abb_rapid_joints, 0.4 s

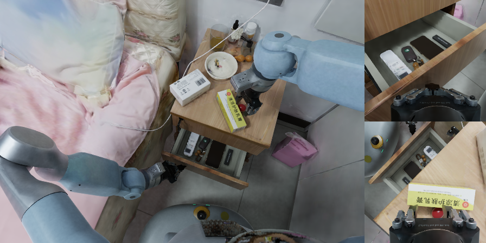R joints -116 -60 82 96 38 -23 -63, 471 -113 78, 1 3 -100, 90 43 2, 50. L joints 160 43 -62 -109 -64 -13 -20, 322 74 -208, 35 -62 -71, -87 -49 0, 0. Camera 122 79 807, 38 1 -93, 3 -100 0
T_ROB_R: MoveAbsJ [-116.2,-60.0,82.3,95.7,37.7,-23.1,-63.2], vmax, fine, tool0;
T_ROB_R: g_MoveTo 49.7;
T_ROB_L: MoveAbsJ [159.7,43.1,-62.2,-109.1,-64.1,-13.2,-20.0], vmax, fine, tool0;
T_ROB_L: g_MoveTo 0.0;

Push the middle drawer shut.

T_ROB_R: MoveAbsJ [-116.7,-62.5,79.7,88.0,39.4,-22.7,-65.1], vmax, fine, tool0;
T_ROB_R: g_MoveTo 49.0;
T_ROB_L: MoveAbsJ [162.2,48.5,-64.1,-105.5,-70.7,-20.2,-27.3], vmax, fine, tool0;
